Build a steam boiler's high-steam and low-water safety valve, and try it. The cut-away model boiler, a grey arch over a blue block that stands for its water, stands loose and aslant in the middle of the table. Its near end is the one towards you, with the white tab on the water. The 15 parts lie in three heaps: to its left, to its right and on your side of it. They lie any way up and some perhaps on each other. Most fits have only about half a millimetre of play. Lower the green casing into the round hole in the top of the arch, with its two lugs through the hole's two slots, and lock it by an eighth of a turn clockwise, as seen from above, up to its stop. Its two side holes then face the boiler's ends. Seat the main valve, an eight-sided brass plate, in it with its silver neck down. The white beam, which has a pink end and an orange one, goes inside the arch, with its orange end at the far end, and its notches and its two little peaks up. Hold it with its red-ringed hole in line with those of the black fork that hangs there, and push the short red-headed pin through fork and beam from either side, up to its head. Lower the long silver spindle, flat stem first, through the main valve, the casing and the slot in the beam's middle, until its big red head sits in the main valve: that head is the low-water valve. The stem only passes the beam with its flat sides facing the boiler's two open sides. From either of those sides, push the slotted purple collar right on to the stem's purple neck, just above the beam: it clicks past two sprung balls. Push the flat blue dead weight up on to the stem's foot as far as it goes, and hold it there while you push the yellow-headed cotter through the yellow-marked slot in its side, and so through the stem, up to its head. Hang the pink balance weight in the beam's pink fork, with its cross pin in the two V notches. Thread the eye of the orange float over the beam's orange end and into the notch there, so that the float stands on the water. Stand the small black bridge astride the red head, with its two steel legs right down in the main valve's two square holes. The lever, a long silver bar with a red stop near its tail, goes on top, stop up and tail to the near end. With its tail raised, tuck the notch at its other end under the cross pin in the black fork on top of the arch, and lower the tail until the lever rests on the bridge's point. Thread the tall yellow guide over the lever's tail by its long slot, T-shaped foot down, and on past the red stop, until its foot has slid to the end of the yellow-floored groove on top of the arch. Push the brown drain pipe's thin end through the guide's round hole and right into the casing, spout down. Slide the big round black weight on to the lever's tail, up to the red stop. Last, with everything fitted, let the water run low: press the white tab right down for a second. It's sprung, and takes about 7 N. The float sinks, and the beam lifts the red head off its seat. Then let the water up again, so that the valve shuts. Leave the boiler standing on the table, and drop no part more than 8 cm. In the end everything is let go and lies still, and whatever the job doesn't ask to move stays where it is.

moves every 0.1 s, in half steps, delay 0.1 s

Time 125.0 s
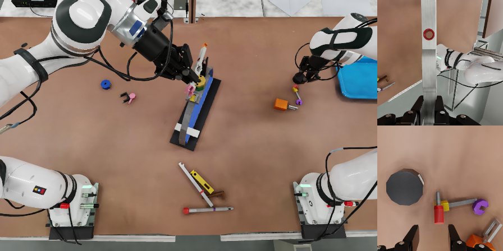C569 R641741403483598491519494402040e644601315 L507634333571562466566425501016e385588261

R503494492
R502494490
R499494493
R499494493
R499494493
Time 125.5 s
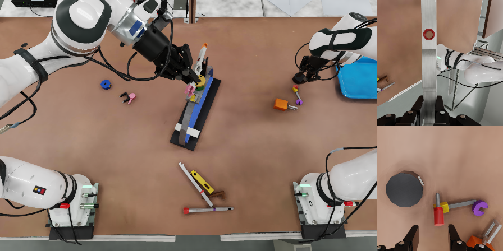C569 R642741403485598490518493402040e644601315 L507634333571562466566425501016e385588261

R502494493
R502494493
R503496492
R501498492
R499500493
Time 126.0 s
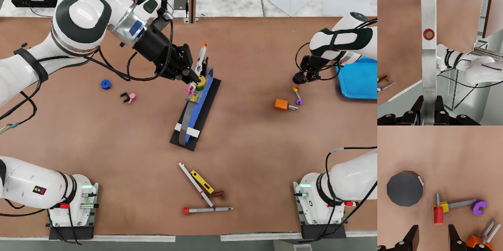C569 R642740403485598491518494402040e644601314 L507634333571562466566425501016e385588261

R499500496
hold
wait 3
R499506498504500499500
R496512495506500498500
R491522489513502494500
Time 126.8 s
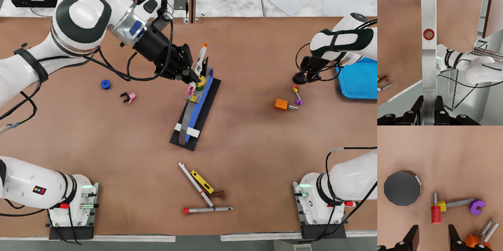C569 R642740402485598491518494402040e644601314 L507634333571562466566425501016e385588261

R488530484521504490500
R488532484523504490500
R487532485523504490500
R489532491519504491500
R492532497515504493500
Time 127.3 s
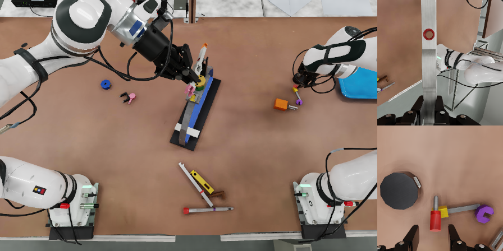C569 R641746401490599504517505402040e643600312 L507634333571562466566425501016e385588261

R493532501509504495500
R494536505506504498500
R497536508
R496538511
R496536511
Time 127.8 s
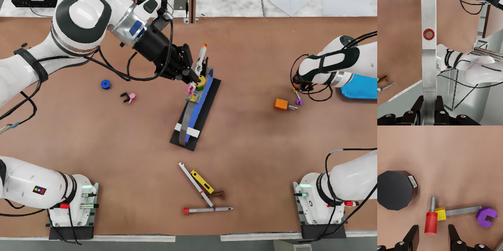C569 R640750399492599509516510402040e642600313 L507634333571562466566425501016e385588261

R496530511
R498524513
R496520514
R496516514
R496516514
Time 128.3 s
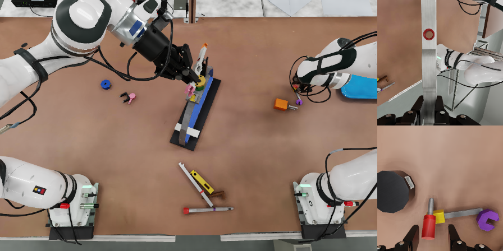C569 R640752399493599509517510402040e642601315 L507634333571562466566425501016e385588261

R496516514
R496516514
R495512512
R496508511
R498502507
hold
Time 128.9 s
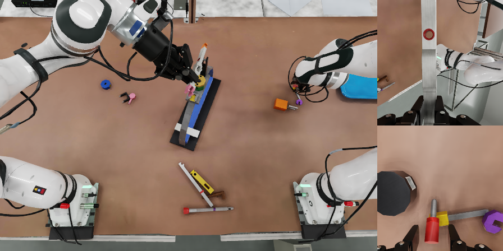C569 R640754401492599509515510402040e642603317 L507634333571562466566425501016e385588261

R502496499
R505496496
R505496496
R505496496
R502496496
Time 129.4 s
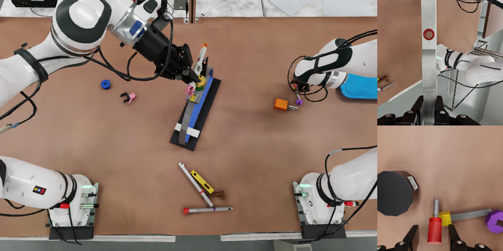C569 R640755401492599509514511402040e642603318 L507634333571562466566425501016e385588261

R502496496
R499496496
R499496496
R499496496
R499496496
R502496496
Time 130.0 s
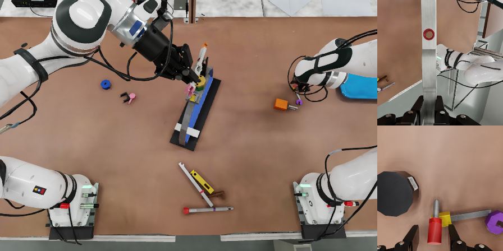C569 R640754401492599510515511402040e642603318 L507634333571562466566425501016e385588261

R502496496
R502496496
R499496496
R499498496
R499498496
R499498496
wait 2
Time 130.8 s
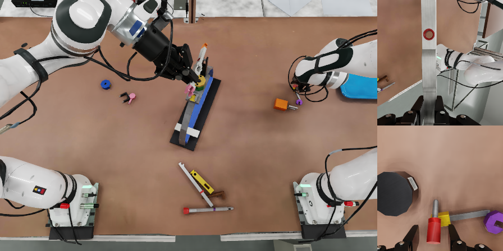C569 R640754401492599510515511402040e642603317 L507634333571562466566425501016e385588261

hold
hold
hold
R498502501500500500460
R498502501500500500460
R498502501500500500462
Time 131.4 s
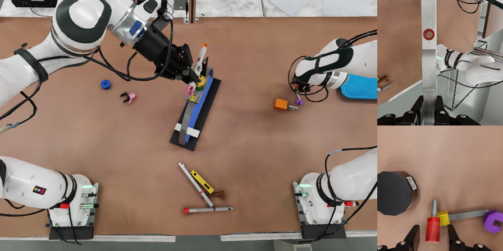C569 R640754401492599509515510402030e642603317 L507634333571562466566425501016e385588261

R500502500500500500478
R500502500500500500483
R500502500500500500483
R500502500500500500483
R500502500
R500502500
R500502500
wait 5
R501486502 L495512507500502497490
R501470502 L489522512
R494440500498498501490 L474548525501502492490
R489410496498496504490 L463572534500504487490
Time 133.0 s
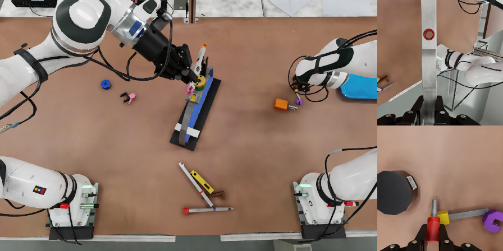C569 R639753400492599509515510402016e642602315 L506636334571562466566425502016e385588261

R467378489499490511490 L448598547500504479490
R446356480499486517490 L441618557499504474490
R426344472498480525490 L437628562499504469490
R411342464499476530490 L439632564500504466490
R408346461500474534490 L446636563499504462490
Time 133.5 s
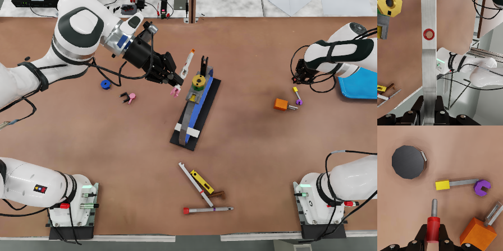C569 R630733398481598505521510403016e642595301 L495654343577553465557418501016e385587266

R411350461500472537490 L453636559500504460490
R412356462501472538490 L466640553499506459490
R412358468501472538490 L476642549497506457490
R411358474503472540490 L492644546497506457490
R411358476504472541490 L505650546499504456490
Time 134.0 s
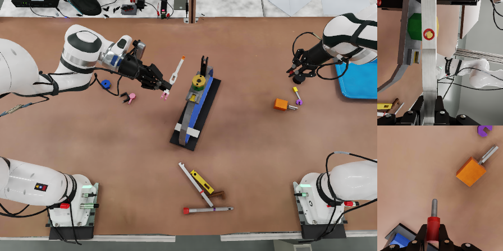C569 R611705389456590499536516408016e643590283 L485680353587535464538407500016e388590286

R412360478507474542490 L522650541500504457490
R415360478507476542490 L538650541500502457490
R415360475508478540490 L551650538500502460490
R415358475507480539490 L560652536500502463490
R418362476507482533490 L563646530500502466490
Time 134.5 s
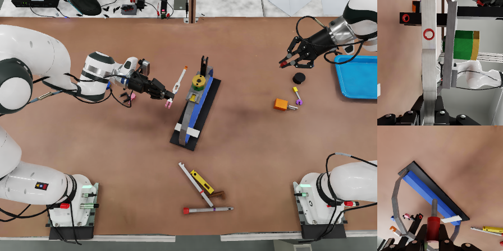C569 R592679383432573491544531416016e644589275 L488707359592515464516401500016e392603316

R422366477508484530490 L566640525501502470490
R435384482507490523490 L572606510500502476490
R449402486504492517490 L577576497501502483490
R468432493502496511490 L567542489502502487490
R480452499 L557520483503502492490
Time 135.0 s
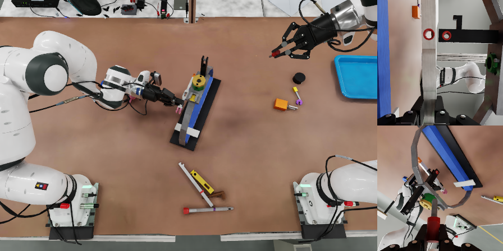C569 R576657377421560487546544423016e645589269 L498728362594501465502400501016e397624336

R494474505 L537510484
R502486509 L522510486
R506492510 L512514487
R508494512 L510516487
R506494510 L510516487
